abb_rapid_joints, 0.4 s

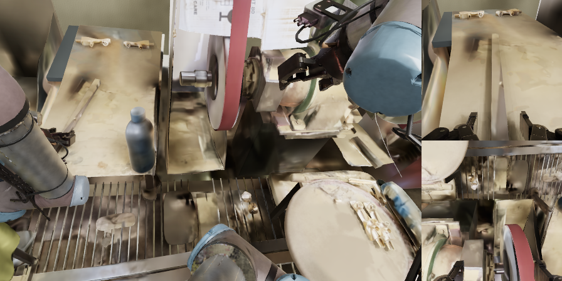R joints 46 -127 112 -95 -70 -41, 373 -279 424, 48 2 -88, -2 100 1, 88. L joints 91 -50 134 -225 -101 190, 574 327 23, 76 -17 -63, -22 -98 0, 56. Camera -6 5 722, 60 -20 -77, -12 -98 15
T_ROB_R: MoveAbsJ [45.7,-127.0,111.6,-94.6,-70.0,-40.7], vmax, fine, tool0;
T_ROB_R: g_MoveTo 87.6;
T_ROB_L: MoveAbsJ [91.4,-49.6,134.3,-225.4,-101.5,189.6], vmax, fine, tool0;
T_ROB_L: g_MoveTo 56.5;

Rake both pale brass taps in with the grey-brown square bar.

T_ROB_L: MoveAbsJ [91.2,-48.5,133.0,-225.1,-101.3,189.7], vmax, fine, tool0;
T_ROB_L: g_MoveTo 15.5;
